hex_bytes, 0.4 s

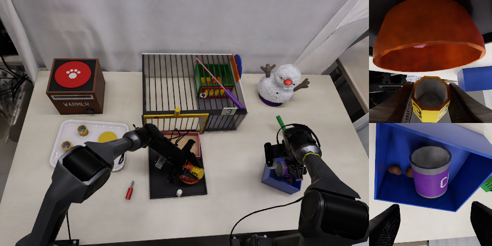R 459 743 284, 44 90 3, 1 -4 100, 74. L 122 801 253, 76 56 -33, 46 -11 88, 33. Camera 867, 9 87 48, 99 -10 0

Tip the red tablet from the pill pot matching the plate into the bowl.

9667DA7B27CB91785F42A7667CE73A7CD879839B76
